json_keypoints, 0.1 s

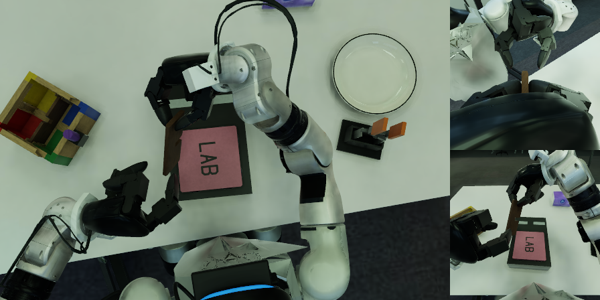R 274 50 233, -79 45 -41, 55 82 -16, 8, tips -27 80 125, -26 94 120, -56 44 53. L 204 92 205, 67 -54 -51, -55 -82 15, 44, tips 26 57 123, 31 113 125, 53 41 49. Camera 154 -9 780, 12 -2 -99, -16 -99 0
{"right": {"points": [368.6, -4.2, 282.6, 266.1, 38.6, 235.2, 281.2, 61.2, 230.8], "thumb": [-26.6, 80.4, 124.9], "index": [-25.9, 94.4, 120.5], "middle": [-56.1, 43.9, 53.1]}, "left": {"points": [124.0, 156.2, 266.7, 186.5, 65.2, 209.9, 221.6, 117.8, 200.2], "thumb": [26.0, 57.3, 122.9], "index": [31.1, 113.3, 125.0], "middle": [52.7, 40.5, 48.8]}}

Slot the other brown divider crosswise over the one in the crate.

{"right": {"points": [368.6, -4.4, 282.7, 268.2, 41.5, 234.6, 279.2, 57.9, 231.5], "index": [-26.0, 94.6, 120.5]}, "left": {"points": [129.2, 148.3, 261.0, 194.8, 60.5, 203.7, 227.1, 110.9, 195.3], "thumb": [26.1, 56.9, 122.9], "index": [31.1, 113.4, 125.0], "middle": [52.7, 40.5, 48.7]}}
